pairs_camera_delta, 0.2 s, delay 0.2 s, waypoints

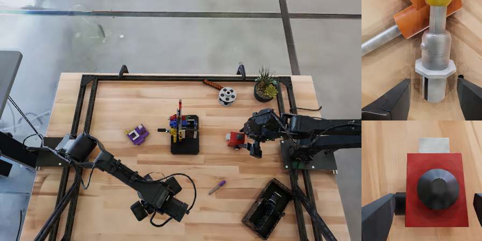R 250 73 1028, -60 23 77, 17 -90 40, 61. L -90 302 968, -7 33 94, 81 -54 25, 35. Camera 1030, 0 -41 -91

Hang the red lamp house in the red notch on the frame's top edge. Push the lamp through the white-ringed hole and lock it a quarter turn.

R: position x=-3 y=+1 z=+4 rotation rx=+0.3 ry=-1.2 rz=+0.6 grip=+1 | L: position x=+0 y=+2 z=+5 rotation rx=-0.2 ry=+0.2 rz=+0.5 grip=+1
